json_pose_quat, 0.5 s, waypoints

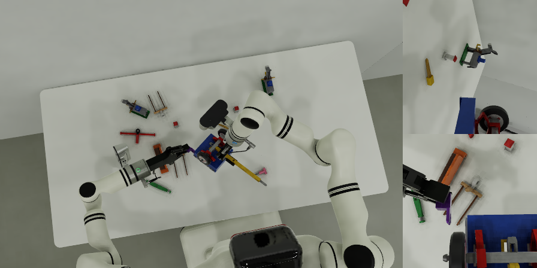R 336 -12 196, -15 24 -96, 55 -79 -28, 22. L 376 106 213, 22 -95 -23, 31 -16 94, 14. Camera 222 81 1385, 16 -3 -99, -25 -97 -1
{"right": {"position": [0.336, -0.012, 0.196], "rotation": [0.136, -0.945, -0.295, 0.036], "gripper": 0.022}, "left": {"position": [0.376, 0.106, 0.213], "rotation": [0.621, 0.760, 0.191, -0.013], "gripper": 0.014}}

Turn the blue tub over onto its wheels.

{"right": {"position": [0.342, -0.012, 0.210], "rotation": [0.146, -0.948, -0.279, 0.046], "gripper": 0.000}, "left": {"position": [0.377, 0.106, 0.213], "rotation": [0.620, 0.761, 0.190, -0.012], "gripper": 0.000}}
